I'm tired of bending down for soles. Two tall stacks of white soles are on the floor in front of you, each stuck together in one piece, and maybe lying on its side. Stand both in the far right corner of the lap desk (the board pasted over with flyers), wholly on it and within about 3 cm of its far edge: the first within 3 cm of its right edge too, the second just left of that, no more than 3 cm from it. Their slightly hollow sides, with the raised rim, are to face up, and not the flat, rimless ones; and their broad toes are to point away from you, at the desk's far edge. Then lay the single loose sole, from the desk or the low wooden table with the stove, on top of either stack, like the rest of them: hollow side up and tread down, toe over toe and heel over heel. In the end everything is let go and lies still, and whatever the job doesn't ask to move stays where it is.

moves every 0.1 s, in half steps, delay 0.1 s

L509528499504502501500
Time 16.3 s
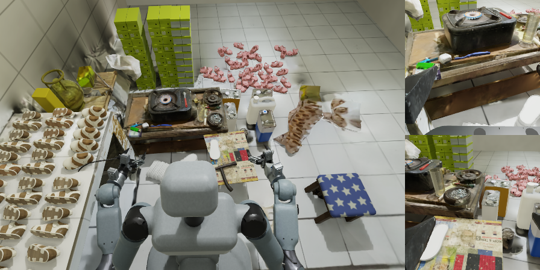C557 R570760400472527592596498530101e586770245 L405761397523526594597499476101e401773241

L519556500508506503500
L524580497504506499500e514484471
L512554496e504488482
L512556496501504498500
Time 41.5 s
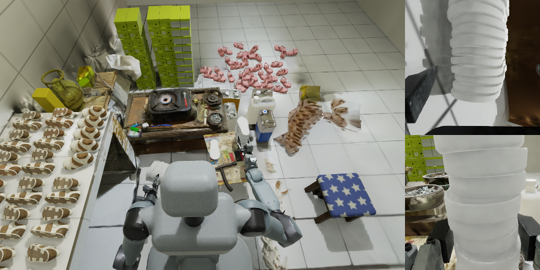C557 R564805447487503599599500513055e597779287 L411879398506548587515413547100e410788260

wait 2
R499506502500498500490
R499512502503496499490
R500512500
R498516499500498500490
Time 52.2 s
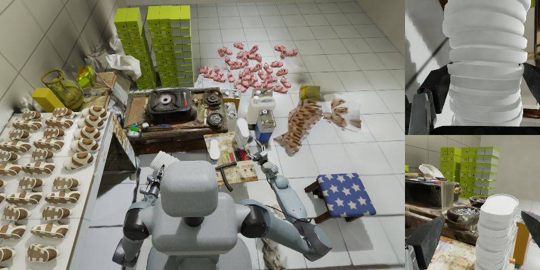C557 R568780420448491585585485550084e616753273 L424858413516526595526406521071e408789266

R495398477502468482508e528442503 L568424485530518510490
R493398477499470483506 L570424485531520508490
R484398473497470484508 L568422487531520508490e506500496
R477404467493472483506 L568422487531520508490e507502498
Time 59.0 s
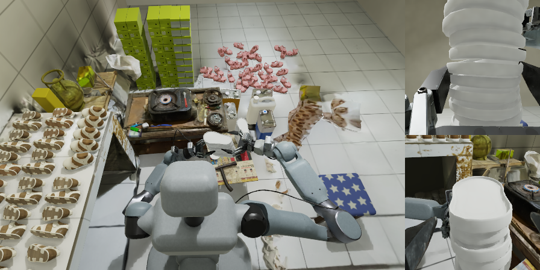C557 R522732392410525536534488593099e629721284 L515750396586449500502502400070e409789316

R494502498500498500460
R499502497500500500460
R501500498500500500460
R500500500500500500460
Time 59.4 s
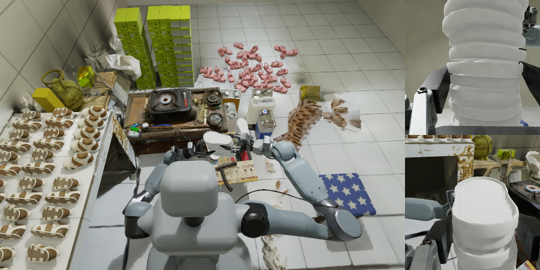C557 R521732392410525535533488594058e630720285 L515750396586449501502502400070e409789316

R500500500500500500460
R500500500500500500460
R500500500500500500460
hold
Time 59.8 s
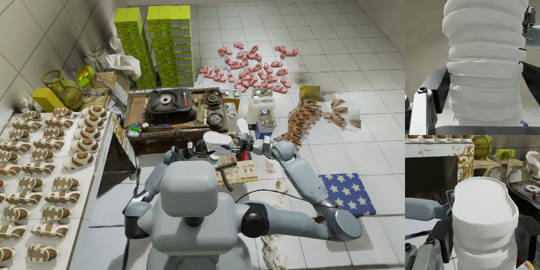C557 R521732391410525535533489594055e630720285 L515750396586449501502502400070e409789316

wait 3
L500500500502500501530
L500500500502500501530
L500502500500500500526
R500496500 L501506504498500499510
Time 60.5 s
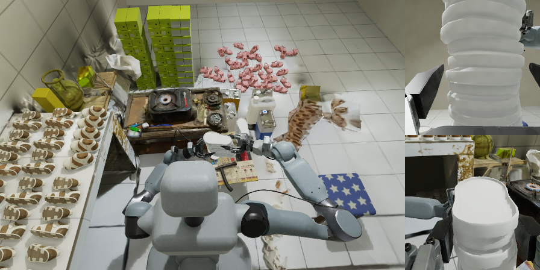C557 R521733391410526535533489594055e630720285 L515749396586449499501504400094e409789316

R500496500 L501506504
R500496500 L501506504
hold
hold
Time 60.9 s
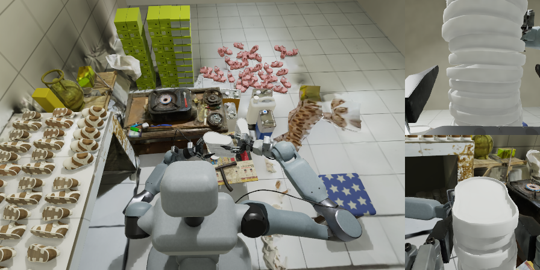C557 R521733391410526535533489594055e630720285 L515750396586449500501503400099e409789316

L475516500
L448530499
L448534504
R516516503504510508490 L450536504
R532534506509520516490 L445538501
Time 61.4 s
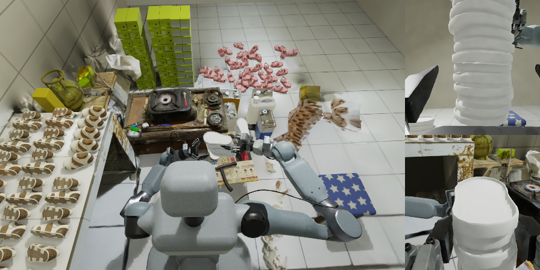C557 R522733392410524537535488593055e629722283 L507754396586448499501503400099e405788314

R529540501505518516490 L449536506e466486495
R521534501503516516490 L480548516492494510500e467486497
R523534508505520516490 L505564523489492520500
R521534507504518514490 L510558520488492517500
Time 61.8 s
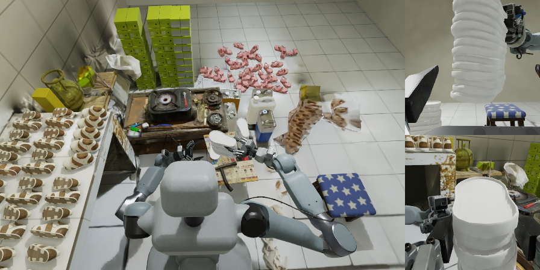C557 R528739394414511550549487586055e625731272 L500763398588452503504501400099e401786313

R511528510504518514490 L518556521488492517500
R507524517505520516490 L528560524485492518500
R504524514503518518490 L528552522485492518500
R502522520501520517490 L529552520487490521500
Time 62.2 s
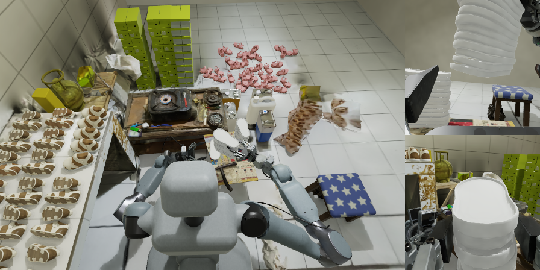C557 R532744398422500563563490577055e622737266 L505775404593465513511492401099e399786312

R501522530500524519490 L531556521486488523500
R496516520502516513490 L524540510489492515500
R495522528500520513490 L523534506486490516500
R501528547499530516490 L526544511482486523500
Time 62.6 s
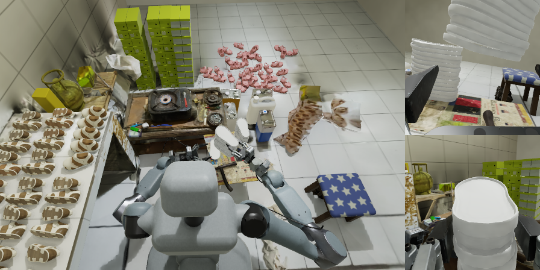C557 R534749404434491575575497566055e620743266 L510785408595481524521484404099e398785311

R500538551496530513490 L525534500484486522500
R500540551497528509490 L520522496485486520500
R500530538498522506490e464566513 L513512494489490515500
R503534535495518503490 L508506494492490512500
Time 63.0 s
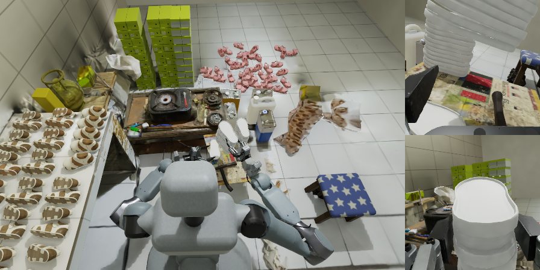C557 R536756415453488588588505547055e614755270 L514793410593500536535477409099e395785307

R509542541494520498490 L505514497491486514500
R514550547495524496490 L506512496491486516500
R504528527496514499490 L506504496495494509500
R504528527497512497490 L503500497496494507500
